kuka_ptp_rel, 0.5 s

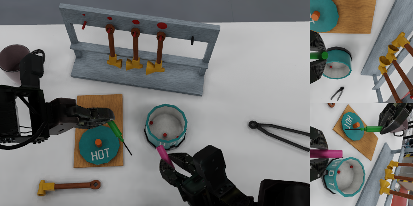R joints -18 -62 60 -135 -65 23 -35, 344 -57 87, 60 48 -64, 55 -83 -10, 17. L joints -37 54 -46 -101 136 43 35, 433 83 132, 23 -66 -71, 6 -72 69, 15. Camera 147 2 865, 41 -4 -91, -2 -100 3

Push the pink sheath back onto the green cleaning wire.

R: PTP_REL {A1 3.31, A2 4.59, A3 2.95, A4 3.91, A5 10.44, A6 -4.00, A7 4.65}
R: GRIP(0.0)
L: GRIP(0.0)
